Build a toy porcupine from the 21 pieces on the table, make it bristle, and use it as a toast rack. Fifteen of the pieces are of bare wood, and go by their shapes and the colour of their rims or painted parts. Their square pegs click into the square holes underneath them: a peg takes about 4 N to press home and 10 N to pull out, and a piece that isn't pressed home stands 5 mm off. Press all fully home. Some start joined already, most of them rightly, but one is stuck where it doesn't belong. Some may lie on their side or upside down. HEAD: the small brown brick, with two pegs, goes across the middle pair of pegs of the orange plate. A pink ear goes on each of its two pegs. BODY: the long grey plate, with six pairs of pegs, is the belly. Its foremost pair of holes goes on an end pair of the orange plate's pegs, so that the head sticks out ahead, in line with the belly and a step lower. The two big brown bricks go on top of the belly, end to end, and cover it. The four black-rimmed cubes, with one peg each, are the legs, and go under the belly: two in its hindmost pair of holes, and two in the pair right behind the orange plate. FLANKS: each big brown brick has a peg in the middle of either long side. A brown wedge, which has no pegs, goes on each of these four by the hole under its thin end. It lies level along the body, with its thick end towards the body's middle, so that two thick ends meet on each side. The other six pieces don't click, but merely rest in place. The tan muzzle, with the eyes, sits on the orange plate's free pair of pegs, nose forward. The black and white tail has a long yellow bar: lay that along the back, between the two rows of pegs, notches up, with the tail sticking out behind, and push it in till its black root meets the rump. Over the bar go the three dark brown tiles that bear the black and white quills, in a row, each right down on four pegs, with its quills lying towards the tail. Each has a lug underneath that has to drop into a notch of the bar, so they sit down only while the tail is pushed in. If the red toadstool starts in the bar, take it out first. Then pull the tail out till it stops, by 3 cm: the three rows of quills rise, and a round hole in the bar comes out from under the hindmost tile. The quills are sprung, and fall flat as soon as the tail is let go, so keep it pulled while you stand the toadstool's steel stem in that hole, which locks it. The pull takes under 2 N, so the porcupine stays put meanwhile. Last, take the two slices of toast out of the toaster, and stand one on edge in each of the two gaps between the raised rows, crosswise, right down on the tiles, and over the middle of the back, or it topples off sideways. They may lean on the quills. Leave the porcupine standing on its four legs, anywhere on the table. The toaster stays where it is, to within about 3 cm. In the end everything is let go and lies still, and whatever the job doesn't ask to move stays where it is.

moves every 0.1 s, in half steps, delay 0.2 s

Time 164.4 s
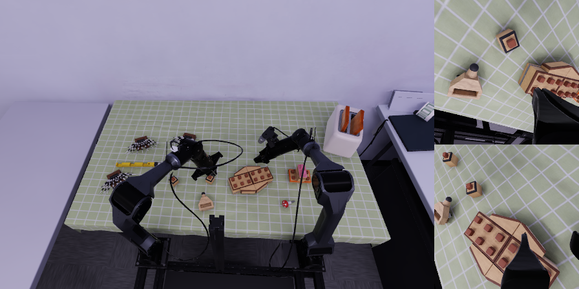C555 R542725395437577511554533577053 L495720370531594512575468558000

R570514549507502493500 L414480503534534520500
R572516545507502493500 L416480506535532519500
R574516542506502492500 L416480506536534520500
R574518539506502492500 L416482506538534519500
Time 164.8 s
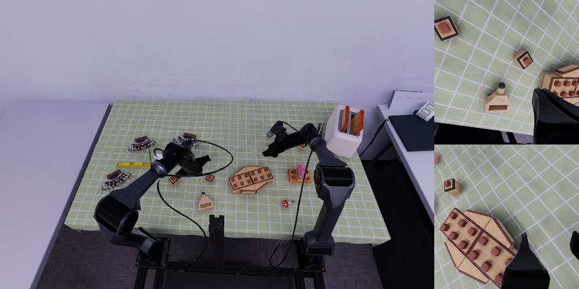C555 R553725403440579516556527578053 L481716369524594523587469539000

R576518538506500492500 L418482507538534519500
R577520534506500492500 L419480506538534519500
R579520532506502492500 L422480506536534520500
R579522529504502490500 L422480506536536520500
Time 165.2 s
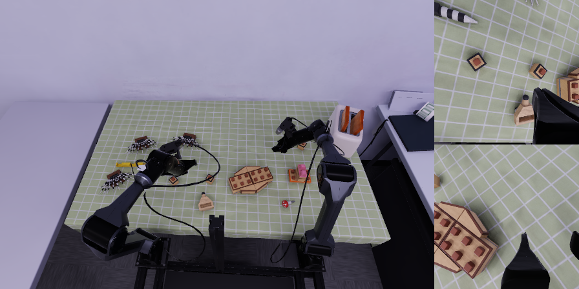C555 R565726410444581520559522578053 L467713369520591537594472518000

R580522528504502490500 L422480506535536519500
R580524525504500490500 L425480506537536517500
R580524522503500492500 L426480505538536519500
R582526518503500492500 L429480505538536519500
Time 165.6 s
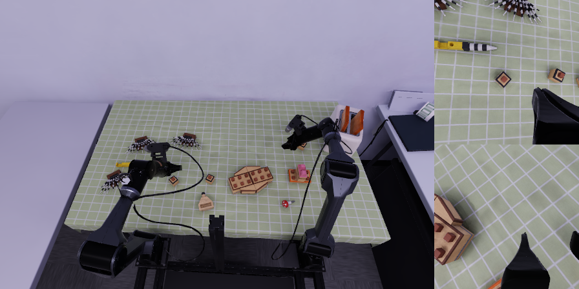C555 R577728415449583523561516578053 L452710368518585550598482496000

R583528517503500492500 L432480508538536519500
R556524509503500494500 L459488506527526513500
R551524506503500494500 L487496501514516506500
R547524508 L504502499504506501500
